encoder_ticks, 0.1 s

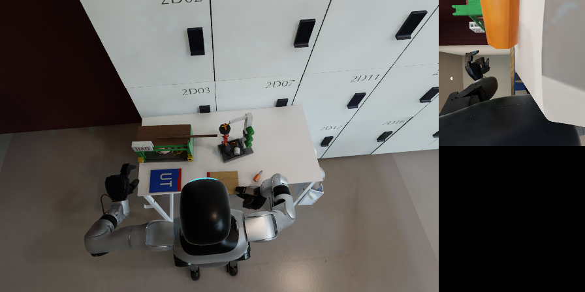R joints -17 -36 15 33 82 84 -16, 207 -108 2, 29 96 -1, -2 -1 -100, 34, tips -16 64 127, -17 107 125, -50 44 58. L joints -3 82 -53 7 -3 -16 76, 269 289 131, 69 -38 -61, 65 -4 76, 46, tips 12 56 125, 13 110 132, 46 41 54. Camera -126 -34 1085, 46 -1 -89, -7 -100 -2
1854,1636,2216,2420,2985,3001,1867,34,-16,64,127,-17,107,125,-50,44,58,2012,2982,1442,2129,2016,1864,2910,46,12,56,125,13,110,132,46,41,54

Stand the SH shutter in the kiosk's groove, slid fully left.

1853,1650,2204,2419,3004,3002,1831,28,-16,64,127,-17,107,125,-50,44,58,2012,2982,1442,2129,2016,1864,2910,51,12,56,125,13,109,132,46,41,54
